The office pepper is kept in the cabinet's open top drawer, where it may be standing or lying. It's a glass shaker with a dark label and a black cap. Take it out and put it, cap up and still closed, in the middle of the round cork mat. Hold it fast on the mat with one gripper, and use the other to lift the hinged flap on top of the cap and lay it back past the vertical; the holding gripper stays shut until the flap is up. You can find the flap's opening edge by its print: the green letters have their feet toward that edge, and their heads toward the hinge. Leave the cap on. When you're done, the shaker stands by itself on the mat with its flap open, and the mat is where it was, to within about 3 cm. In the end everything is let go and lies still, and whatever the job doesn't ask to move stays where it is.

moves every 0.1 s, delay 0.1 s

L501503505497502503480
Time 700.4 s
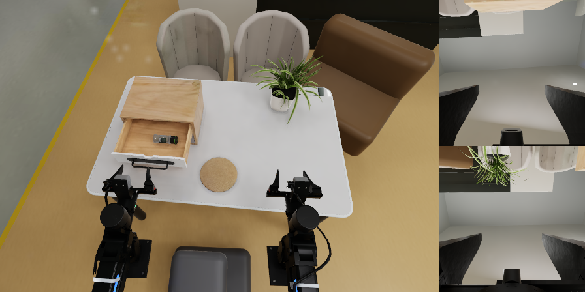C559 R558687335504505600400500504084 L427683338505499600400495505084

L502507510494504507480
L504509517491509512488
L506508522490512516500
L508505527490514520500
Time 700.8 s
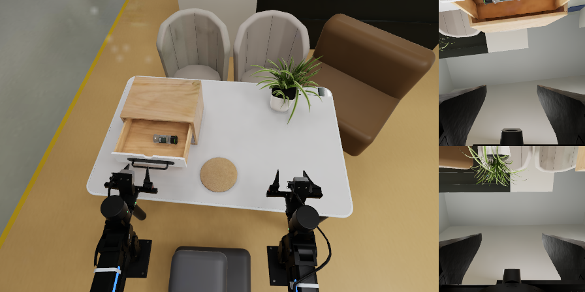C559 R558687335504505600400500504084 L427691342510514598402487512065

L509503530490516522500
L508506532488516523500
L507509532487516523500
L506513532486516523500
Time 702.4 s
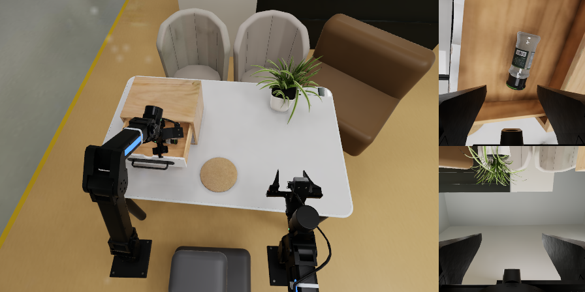C559 R558687335504505600400500504084 L437720387498594535489465593064

L501517518484511518500
L500512512487508513500
L501509508490506510500
L500504502494503505500
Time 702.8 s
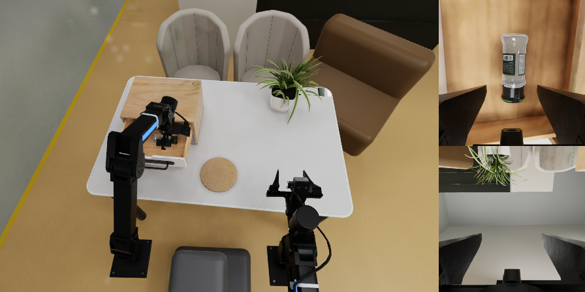C559 R558687335504505600400500504084 L438726395482596521507480598064

L500502499497502502500
hold
hold
hold
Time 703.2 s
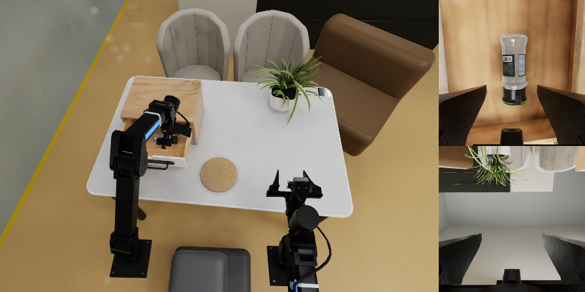C559 R558687335504505600400500504084 L438726395480596519510483598064

L497510504
L494520507501500499500
L493523507
L495520506
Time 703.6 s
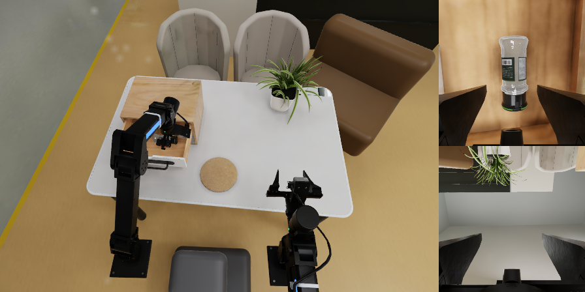C559 R558687335504505600400500504084 L436730396480596519510483598064

L498517505
L499517504
L498517503
L498517503
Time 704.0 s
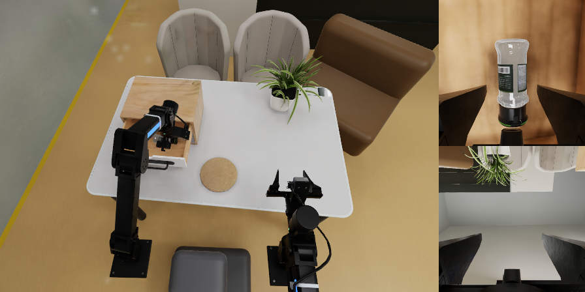C559 R558687335504505600400500504084 L435736398480596520510482598064

L499511502
L500506501
L501503500499500499460
L501503500499500499460
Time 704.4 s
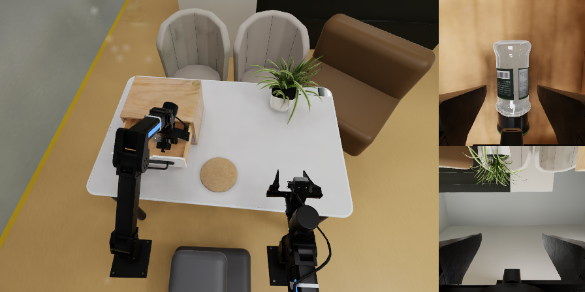C559 R558687335504505600400500504084 L434739398480596520510482598058

L501503500499500499460
L501502500500500499460
L501502500500500499460
L501502500500500499460
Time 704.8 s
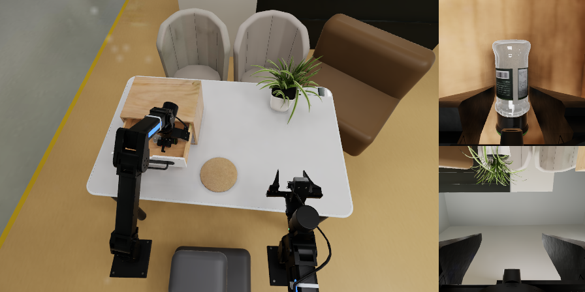C559 R558687335504505600400500504084 L434739398480596520510482598042

hold
hold
hold
hold
L501501499
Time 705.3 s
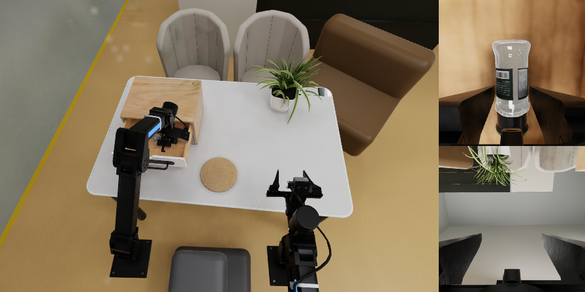C559 R558687335504505600400500504084 L434739399480596520510482598042

L501501499
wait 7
R497507508497496499490 L503490497
R494513517495493499490 L505479495
R489518527493488498477 L510463490495498496490
R486519533494485498482 L511447490493496495490
R483521537494481497472 L518437487491492490490
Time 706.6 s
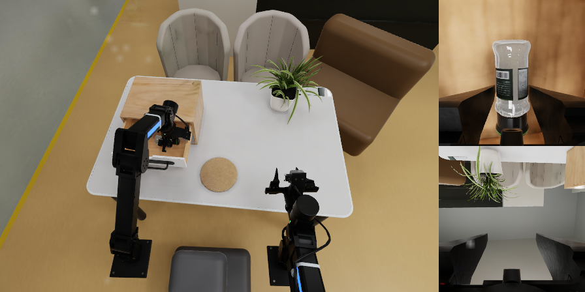C559 R556696342495520598400499495063 L438734395487598513508488599042

R480518540496478496481 L526437480489490485490
R476519538497474495477 L541457474494487479490
R472525533497472495486 L553477473499484476490
R469530526498470496484 L561487479505482475490
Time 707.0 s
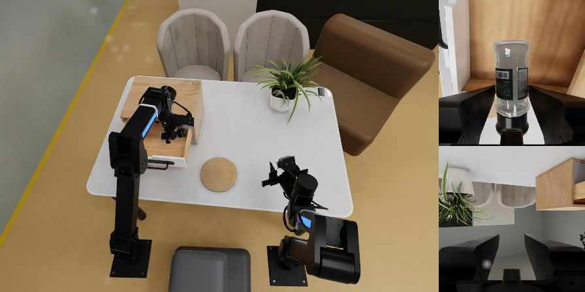C559 R549708355469533589405499467032 L450717388510600501493499600042

R468532522498470496490 L566485487510482473490
R467531518499469497489 L563488491512482472490
R467532514499469497493 L560492493513482472490
R465535509499468497493 L554503496515483471490
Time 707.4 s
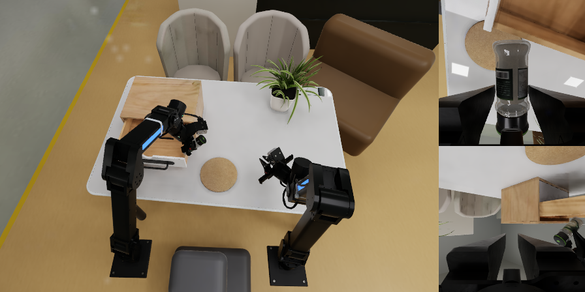C559 R539720365440537571423500436015 L474717376542590510472503596042

R465535507499468498495 L551510498517485470490
R466535506499469498495 L544519503520487469490
R467535504498469498500 L540523506522489469490
R471532502498473498500 L534527509524490469490
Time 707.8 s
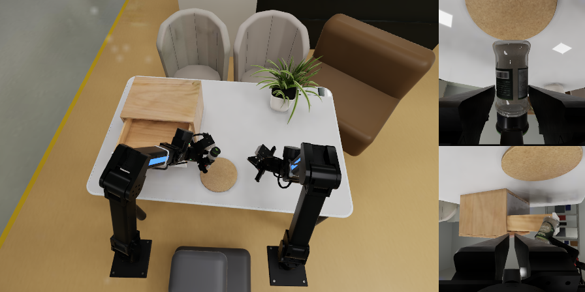C559 R527733370419540543453501412006 L491730368568568527458505591042

R475528499497476499500 L529529510523490470490
R481520497498482500495 L515527514521492474490
R486515496498486501495 L503525518520494479490
R492508496498492501500 L496514520516494485490
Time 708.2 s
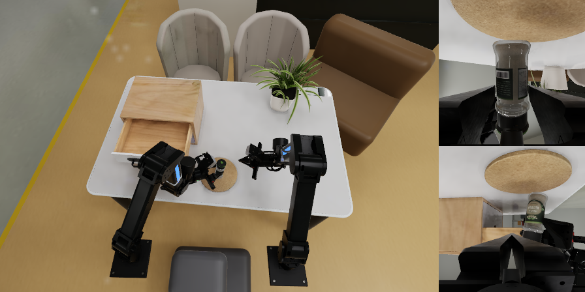C559 R519742372412543520479501402000 L499750366583538541454506589042

R496503496498497501500 L495506518513495489490
R498501497 L499493516510496493490
R499501498 L498490513507495497490
R499500498 L498490512504495499490
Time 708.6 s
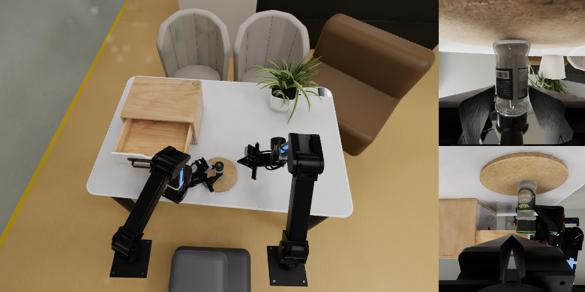C559 R517743372411544516483500401000 L498756367586524544454503589042

R499500498 L498490513505495499490
R499500498 L498490512505495499490
L498490512505495499490
L499492510503496499490
